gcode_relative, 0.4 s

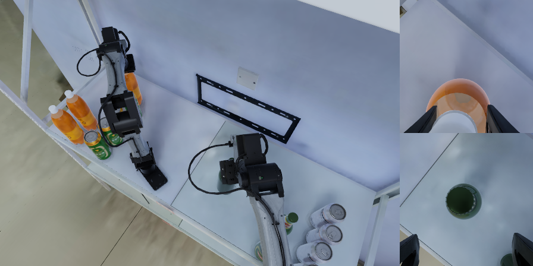R 193 10 294, 23 39 -89, 86 -51 0, 77. L 156 654 229, 24 46 -85, 89 -46 0, 39. Camera -83 -144 1029, 31 38 -87, 78 -63 0

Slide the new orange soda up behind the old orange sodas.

T1 G91 G1 X1.1 Y0.6 Z-1.6 A-0.1 B0.1 C0.2 S77.1
T2 G91 G1 X-30.0 Y15.5 Z0.5 A0.1 B-0.4 C7.4 S0.0
